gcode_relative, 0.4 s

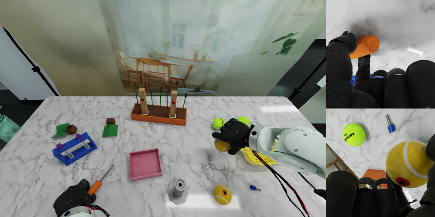R 445 -267 107, -1 1 -100, -86 -51 1, 60, tips -15 -103 204, -9 -179 195, -10 -130 105, 7 -131 92, 23 -123 99. L 282 265 11, 31 -16 -94, 47 88 1, 18, tips -18 129 205, -28 162 189, -21 130 100, -12 126 85, 11 123 92. Camera 170 -11 611, 68 0 -74, 0 -100 0

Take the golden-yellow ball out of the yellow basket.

T1 G91 G1 X-4.9 Y41.6 Z-20.7 A0.5 B0.4 C-0.1 S16.8
T2 G91 G1 X-0.1 Y0.5 Z1.0 A0.2 B0.0 C-0.2 S0.4
